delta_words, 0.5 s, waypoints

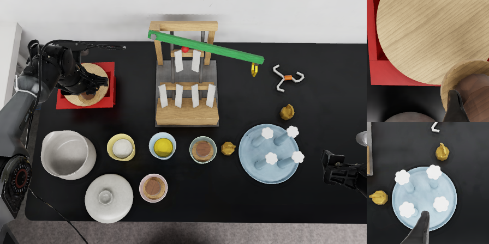R 316 531 84, 6 83 55, 99 0 -11, 83. L -261 711 302, -2 99 12, 100 1 4, 38. Camera 859, 0 96 28, 100 0 0

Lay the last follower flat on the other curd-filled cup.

R right 0 tipaway 0 open 1 L right 42 near 58 tipaway 1 tipleft 1 close 12
